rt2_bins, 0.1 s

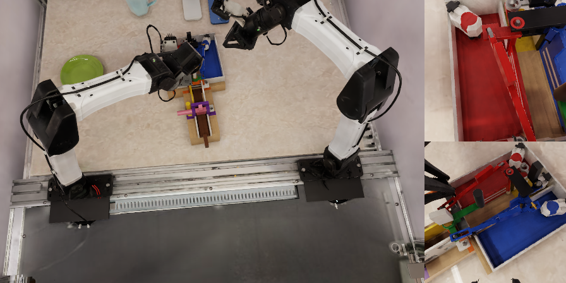R 358 -94 207, 14 63 -76, 90 -41 -17, 24. L 322 69 113, 57 -2 -82, -1 -100 2, 24. Camera -143 -11 912, 28 -2 -96, -8 -100 0

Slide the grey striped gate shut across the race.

0 128 128 128 128 128 128 193 123 128 133 128 129 126 191
